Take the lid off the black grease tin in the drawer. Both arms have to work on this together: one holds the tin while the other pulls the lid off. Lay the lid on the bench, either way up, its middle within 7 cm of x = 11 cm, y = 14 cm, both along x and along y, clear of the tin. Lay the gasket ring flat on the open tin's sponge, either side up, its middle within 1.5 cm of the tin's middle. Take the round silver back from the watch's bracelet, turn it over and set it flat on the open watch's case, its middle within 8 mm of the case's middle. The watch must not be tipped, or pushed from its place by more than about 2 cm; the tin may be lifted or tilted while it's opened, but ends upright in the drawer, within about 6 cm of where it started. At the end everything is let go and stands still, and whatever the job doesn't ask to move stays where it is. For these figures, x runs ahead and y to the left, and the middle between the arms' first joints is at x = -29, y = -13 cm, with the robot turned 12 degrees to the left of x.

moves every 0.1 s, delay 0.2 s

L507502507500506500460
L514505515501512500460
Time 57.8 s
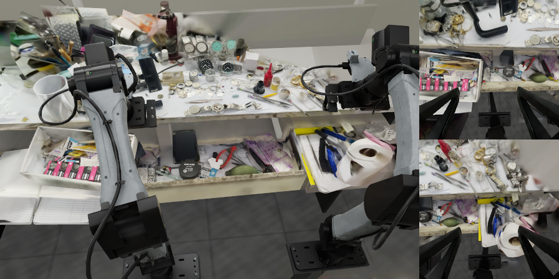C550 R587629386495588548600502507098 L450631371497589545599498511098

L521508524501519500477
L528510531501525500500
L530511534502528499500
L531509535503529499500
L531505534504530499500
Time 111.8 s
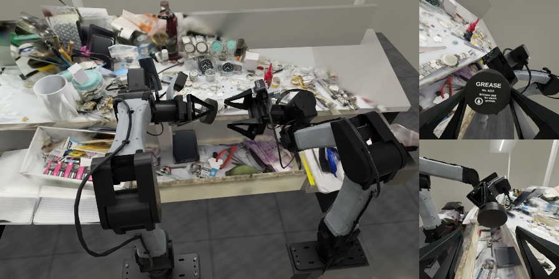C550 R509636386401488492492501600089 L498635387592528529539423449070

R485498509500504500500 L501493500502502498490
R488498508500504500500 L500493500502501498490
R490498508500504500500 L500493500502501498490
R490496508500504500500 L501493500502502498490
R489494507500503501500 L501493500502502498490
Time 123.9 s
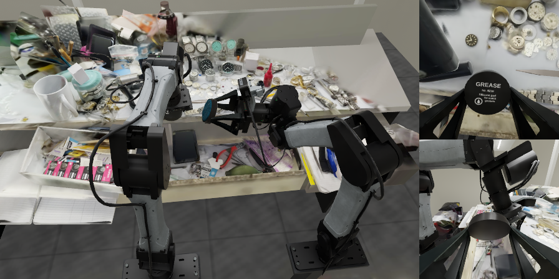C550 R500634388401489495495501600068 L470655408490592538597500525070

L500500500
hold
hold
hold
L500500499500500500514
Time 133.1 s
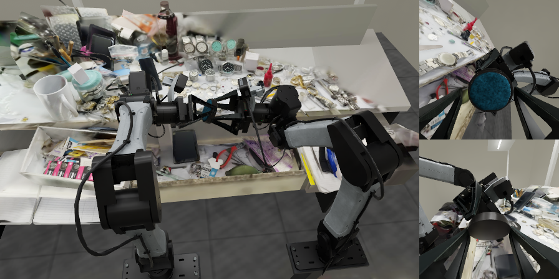C550 R500634388401489495495501600067 L499635387593524528535421449088

hold
hold
hold
L501499500502500502460
L501499500502500502460
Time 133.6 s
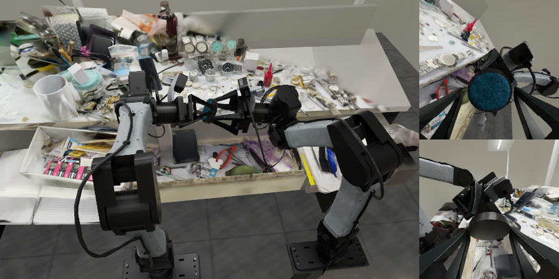C550 R500634388401489495495501600067 L499635387593524528536422449088

L500500501501499502460
L499501502501499502460
L499501502501499502460
L499501502501499502460
hold
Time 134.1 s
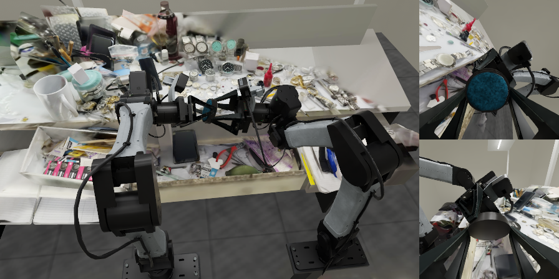C550 R500634388401489495495501600067 L500635387593524528535422448068

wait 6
R500500500499500500521
R500500500499500500521
R500500500499500500519
L501496499
L502495498501502497490
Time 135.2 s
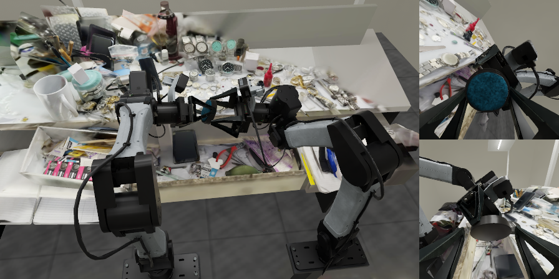C550 R500634388401489495495501600087 L499636388592527530539424449068

L502495498501502497490
R509498501 L492492496500502498490
R519496501 L482490495500501500490
R526492501496500500466 L481502492496498505490
R527490498492498499467 L483520488492494510490
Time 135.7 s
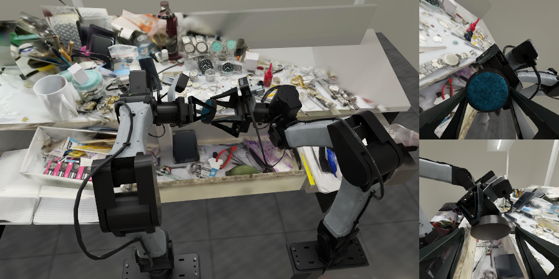C550 R502633389401489497496502600087 L498634388591528531541426446068

R521488496484497498483 L489537483487492515490
R517487497477496497500 L489540481487490518490
R515485499472495496500 L489539481488489520490
R515483502469496496500 L488539483487488521490
R514482504467496496500 L489541484486488521490
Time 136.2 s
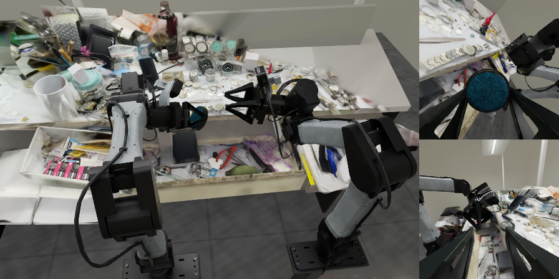C550 R511626390401488499497512599055 L492642385581546537559432455068

R514483504466496496500 L487542486486487521490
R514484504465496496500 L487545486486486522490
R514484505465496496500 L487545488487485522490
R514484504465496496500 L487545491489484522490
R514483503465496496500 L486546494490483522490
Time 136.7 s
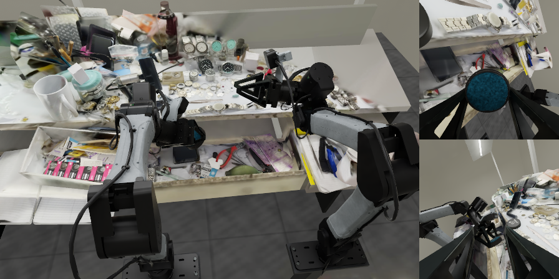C550 R518615392400490501497548588055 L489657378556574537583451473068

R514483503465496496500 L486547496490483523490
R515482503465496496500 L486547498491483523490
R513484502467496496500 L486547500491482523490
R512487502470496496500 L486551500491482523490
R507495499478496497500 L487551503492483520490
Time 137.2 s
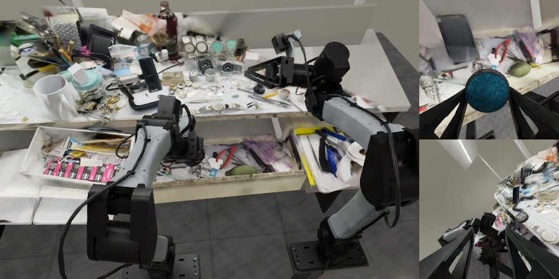C550 R524605395400494503497576565055 L486673375525590534597477489068

R504501498485497498500 L487545505494486515490
R501506498490497499500 L488537507496488511490
R500505498494498499500 L491526505497491507490
R501505498496498499500 L495522504498493504490
R501505498 L497521502498495502490
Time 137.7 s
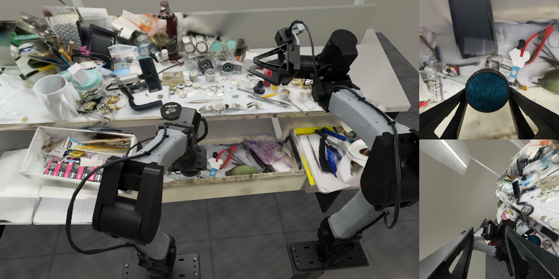C550 R526603395400496502497586550055 L484688377503595530600496502068

R500504498 L497522501497496501490
R501504498 L498522499496496501490
R501504499 L498521499496497501490
R501504499 L498520498496497501490
R500504499 L498520497496497501490
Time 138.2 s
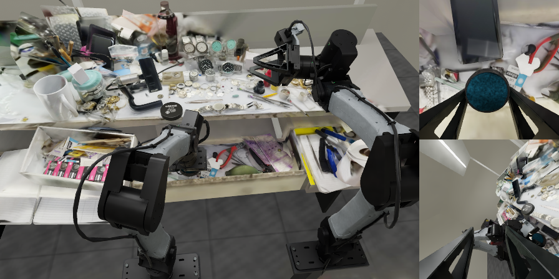C550 R526603395400496502497587549055 L483692380500595531600499504068

R500504499 L498520496496497500490
R501504499 L498517495496497500490
R501504499 L498515494496497500490
R501504499 L498512493496497500490
R501504499 L498512492495497500490
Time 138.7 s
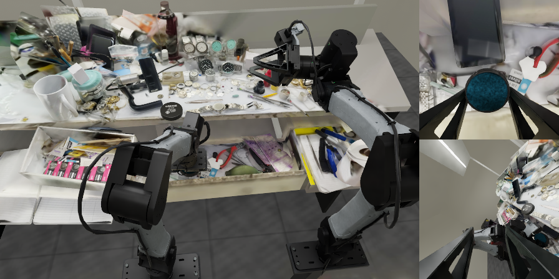C550 R526603395400496502497587549055 L483694381499595531600499505068

R501504499 L498513492495497500490
R500504499 L498513491495497500490
R500503499 L498512491495498500490
R500503500 L498512491495498500490
R500502500 L498512491495498500490
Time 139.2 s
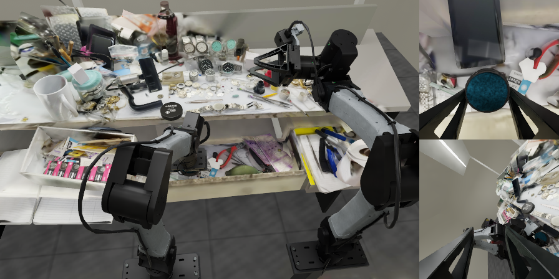C550 R526603395400496501497587548055 L483694382499595532600499505068

R500502500 L498512491495498500490
R500502500 L498512491495498500490
R500502500 L498511492495498500490
L499507495497498500490
R500502500 L499503497
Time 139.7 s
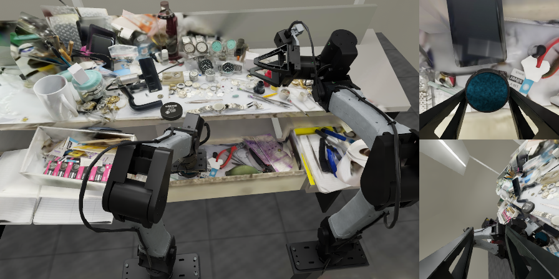C550 R526603395400496501497588548055 L483697380498596529600500506068

L499502498
L500502498
L500501498
L500501498
hold
hold
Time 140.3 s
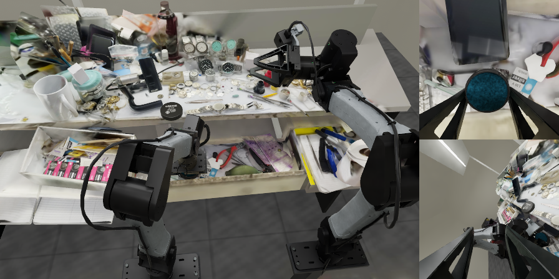C550 R526603395400497501497588548055 L483697380498596528600500507068

hold
L499504498
L499506498
L499505499
L500506501
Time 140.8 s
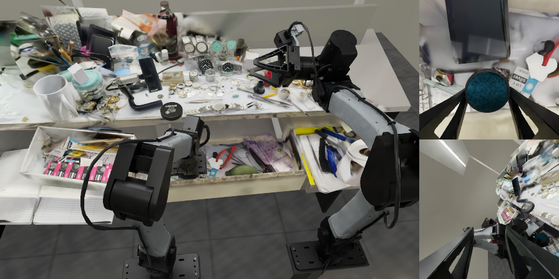C550 R526604395400497501497588548055 L482698379498596527600500507068

L500507503
L500506502
L500507502
L500508502
L500500500
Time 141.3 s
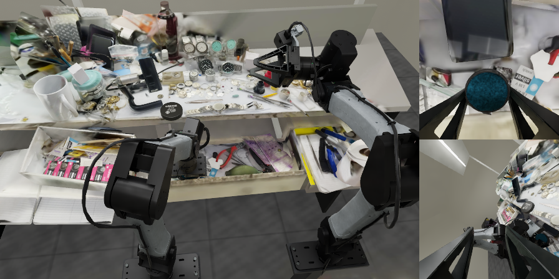C550 R526604395400497501497588548055 L482700379498596527600500507068

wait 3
L500500500500500500516
L500500500500500500516
L500500500500500500515
hold
hold
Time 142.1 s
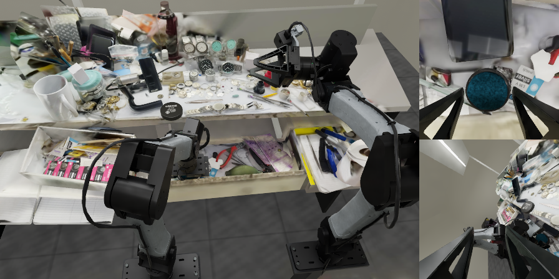C550 R526604395400497501497588548055 L482700379498596527600500507083

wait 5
L501487496
L502475491
L514469497504501500460
L527466506508501500460
L524475509507501500468
L525484512508500500488
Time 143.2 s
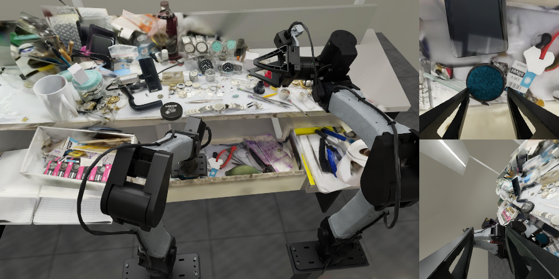C550 R526604395400497501497588548055 L487694378499595530600500505044

L526489516509499501494
L527491519510499501500
L534491524512499500500
L534490528513499500500
L531490527512499499500
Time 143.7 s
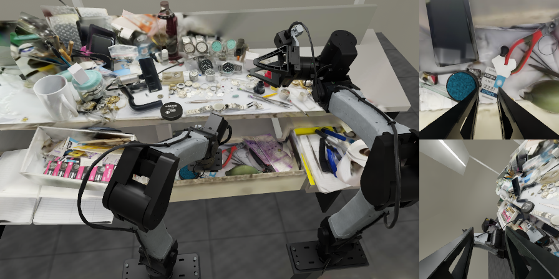C550 R526604395400497501497588548055 L497691381499593537600500502033

L534490528513499499500
L536492527514499499500
L533493525513499500500
L533496523513499499500
L530497522513498499500
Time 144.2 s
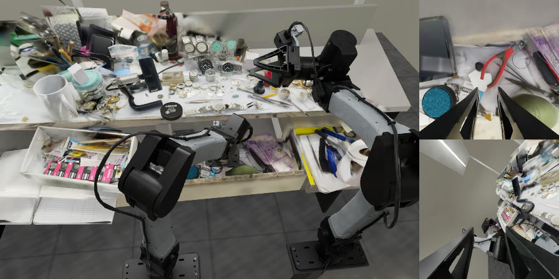C550 R526604395400497501497588548055 L512691388500587549600501498033

L529498521512499499500
L524496518511499499500
L520495517510498499500
L517495516509498499500
L516496514508499499500
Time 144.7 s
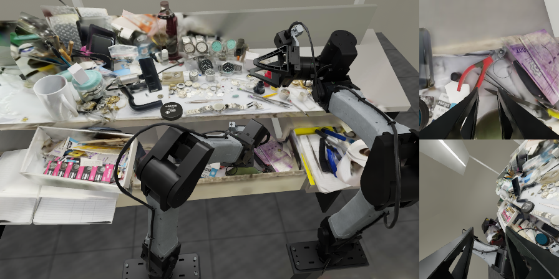C550 R526604395400497501497588548055 L521694392500583556600501498033

L514497512507499499500
L512497511506499499500
L512496511506499499500
L512497511506499499500
L512497510506499499500
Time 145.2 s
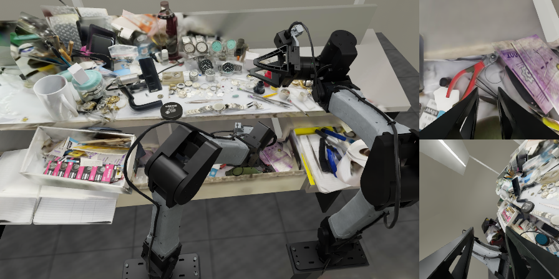C550 R526604395400497501497588548055 L526695394500580561600501498033

L510496509505499499500
L507495508504499499500
L505494508503499499500
L504494507503499499500
L504494507503499499500
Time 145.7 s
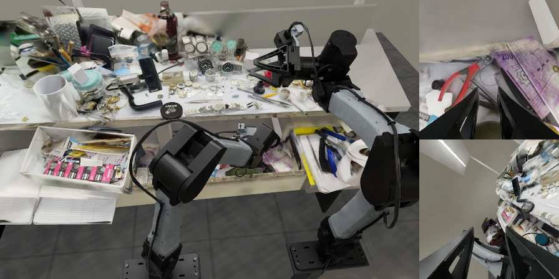C550 R526604395400497501497588548055 L528696395501578563600501498033

L503495506
L503495506
L503495506
L503495506
L503495506
L503496506
L502497504
L501500502
hold
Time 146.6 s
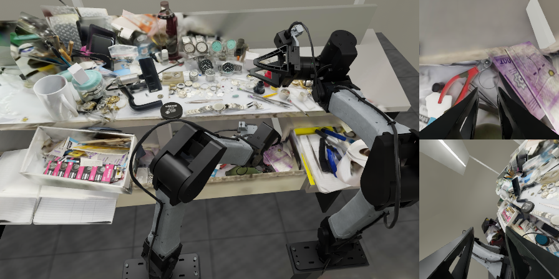C550 R526604395400497501497588548055 L529694397501576565600500499033

hold
L500504505499500501500
L499507509498500501500
L499509511
L498508509497501501500
L497508508
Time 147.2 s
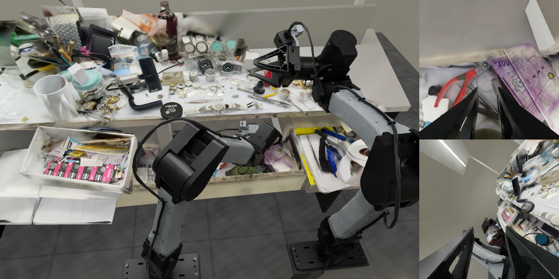C550 R526604395400497501497588548055 L530695398500577564600500499033

L499507507
L500508506498502500500
L500509506498503500500
L500507505498503499500
L500504504499503499500
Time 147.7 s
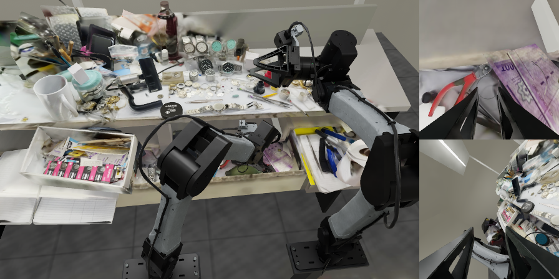C550 R526604395400497501497588548055 L529698401499577564600501500033

L501502502
L501502501499502500516
L500503500498502500516
L500503500498502500509
L500503500498502500500
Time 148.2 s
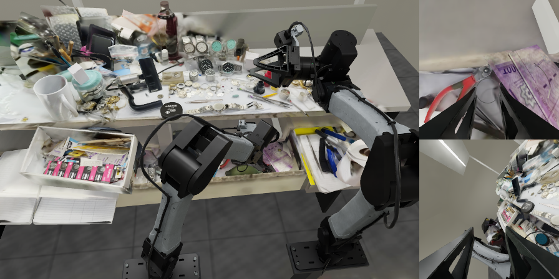C550 R526604395400497501497588548055 L529698402500577564600500500048

L500503500498502500500
L500503500
L500503500498502500500
L500503499
L500502499
hold
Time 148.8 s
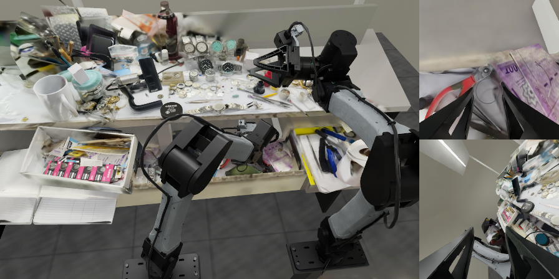C550 R526604395400497501497588548055 L529699402500577563600500499048

hold
L499504499
L499507499
L498510499
L498508499
L499505499
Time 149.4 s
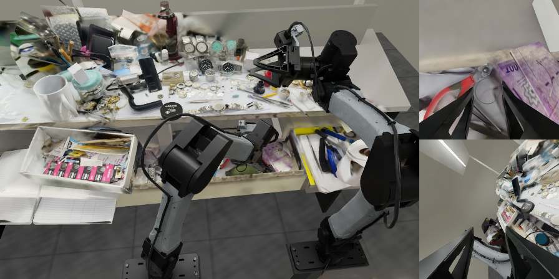C550 R526604395400497501497588548055 L530700402501578563600500498048

L498502499
L498502499
L498502499
L498502499
L498502499
L498502498
L498502498
L498502499
L498502498
L498502498
L498502498
L498502498
L498502498
L499502498
L499502499
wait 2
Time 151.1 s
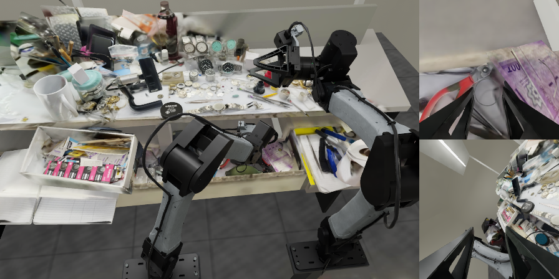C550 R526604395400497501497588548055 L530701402501578563600500498048

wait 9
L499501499500500501495
L499501499500500501495
L499501499500500501495
L499501499500500500495
L499501499500500500495
L500501499499500500495
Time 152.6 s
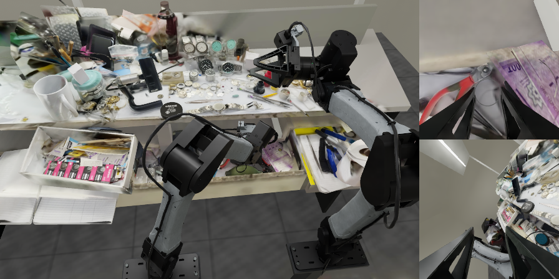C550 R526604395400497501497588548055 L529701402501578563600500498043

L500501498499500500495
L500501498499500500495
L500501499499500500509
hold
hold
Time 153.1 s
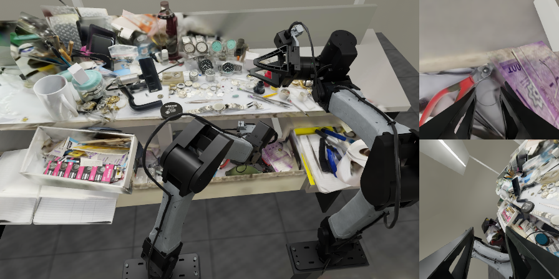C550 R526604395400497501497588548054 L529701402501577563600500498041

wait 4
L500494493
L499487488
L497478480
L492469473498499501500
L482465473497498499500
L472465478496497498500
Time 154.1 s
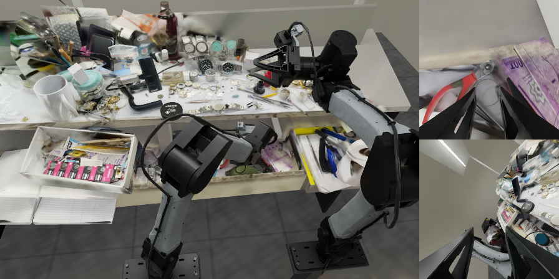C550 R526604395400497501497588548054 L528700399500580561600502498041

L467473482495497498500
L462482483493496499500
L460487482492497499500
L461488481491497499500
L461488481491498498500
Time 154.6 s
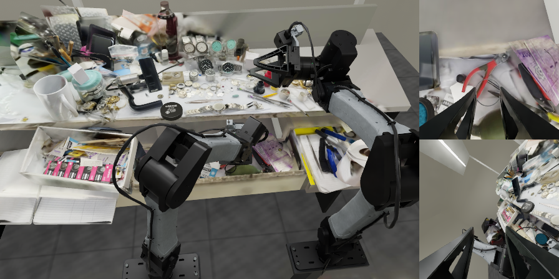C550 R526604395400497501497588548054 L516692392498584554600501503041

L462488481492499498500
L463491479492500498500
L463494479492500499500
L467495482493501499500
L471495484494501499500
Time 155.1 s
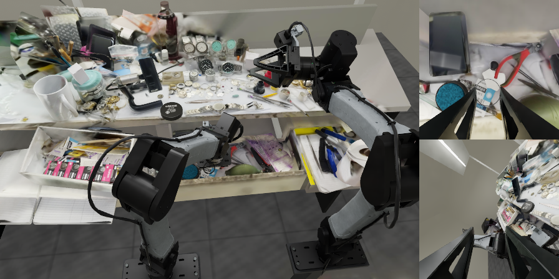C550 R526604395400497501497588548054 L500691386496589544600501508041

L477495487496502499500
L482495491498502498500
L486496494500503498500
L489496496501503499500
L492495498502503499500
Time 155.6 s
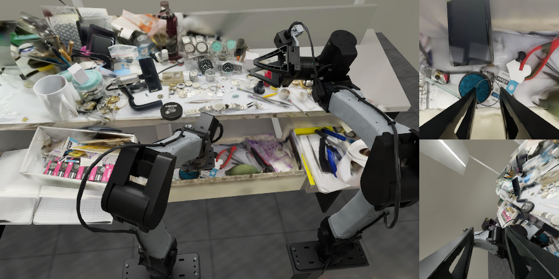C550 R526604395400497501497588548054 L488692381495593536599501511041

L494493501503502499500
L494492502504502498500
L494492503505502498500
L494492504505502498500
L497491505505502498500
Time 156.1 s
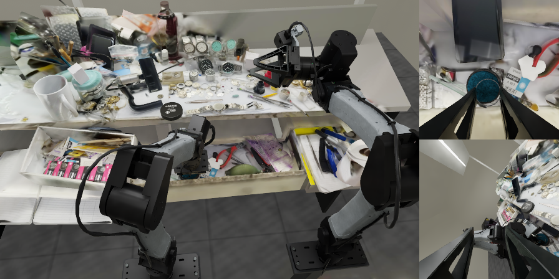C550 R526604395400497501497588548054 L484695379495594533599502510041

L500490506505501498500
L502489505505501499500
L502489505505501499500
L502489504505501499500
L502489504505501499500
